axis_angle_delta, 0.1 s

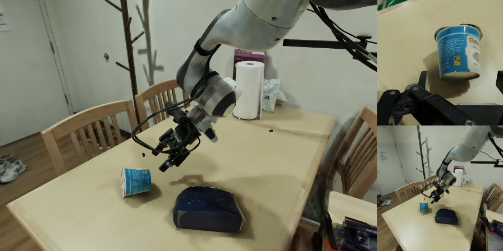R 631 -54 103, 47 62 -63, 80 -60 0, 87. Camera 229 396 538, 47 -76 -46, -85 -52 -2

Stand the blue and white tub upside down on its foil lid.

position: 2.0 1.4 -3.7; rotation: -0.83 0.55 -0.07 0.7; gripper: 8.8
